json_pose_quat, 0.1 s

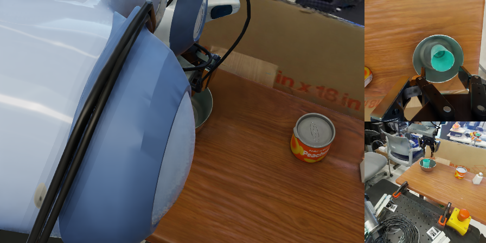R 570 138 117, 2 -2 -100, 1 100 -2, 59. Camera 107 -126 900, 44 24 -86, 48 -88 0
{"arm": {"position": [0.570, 0.138, 0.117], "rotation": [0.009, 0.007, 1.000, -0.008], "gripper": 0.059}}

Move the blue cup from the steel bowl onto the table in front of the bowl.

{"arm": {"position": [0.567, 0.141, 0.091], "rotation": [0.001, 0.002, 1.000, -0.003], "gripper": 0.074}}
